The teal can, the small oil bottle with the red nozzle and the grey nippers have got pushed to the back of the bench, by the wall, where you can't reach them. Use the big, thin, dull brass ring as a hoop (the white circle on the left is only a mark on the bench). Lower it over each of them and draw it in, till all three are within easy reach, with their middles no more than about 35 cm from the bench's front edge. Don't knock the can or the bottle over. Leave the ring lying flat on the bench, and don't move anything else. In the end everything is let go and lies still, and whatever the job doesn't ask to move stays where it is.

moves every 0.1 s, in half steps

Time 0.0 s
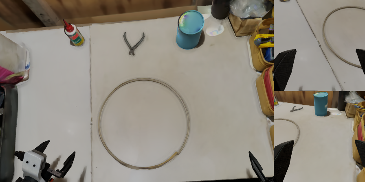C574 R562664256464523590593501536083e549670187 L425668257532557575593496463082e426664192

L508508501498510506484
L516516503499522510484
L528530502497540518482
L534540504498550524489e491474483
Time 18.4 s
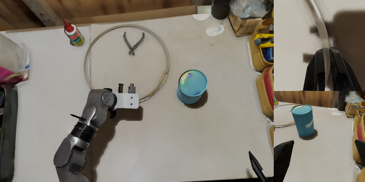C574 R562664256464523590593501536083e549670187 L467709294535593511494514401007e434660247

L504498450
L506498451
L508498439496500496494
L507500429496498496494
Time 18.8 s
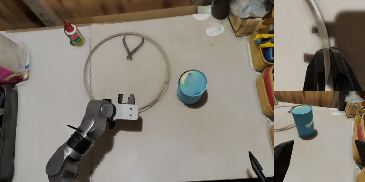C574 R562664256464523590593501536083e549670187 L467709285535593510493513401007e429661241

L506500419496498496494
L506500415496498498494
L506498413496500498494
L504498412496504498494
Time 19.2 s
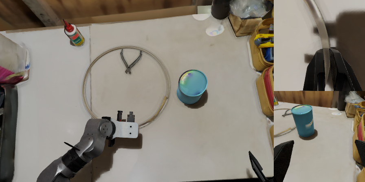C574 R562664256464523590593501536083e549670187 L467709270535593508494511401007e423661231

L499498410498508496494
L497500410498510496494e475494436
L497498408498512496494e477488433
L495498408498514498494
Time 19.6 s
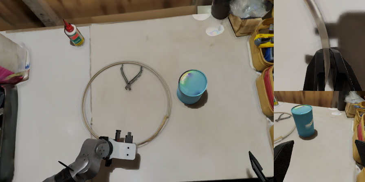C574 R562664256464523590593501536083e549670187 L465710254536593504489509401007e418658220

L491498406500516500494
L493498406500518498494
L496498416500518496494
L499498428500516496494
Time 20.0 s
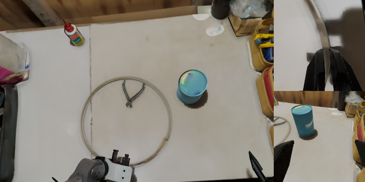C574 R562664256464523590593501536083e549670187 L462710239535594501480508402007e414651211

L505498456500510496494
L508498475500506496494
L507500487
L505502484
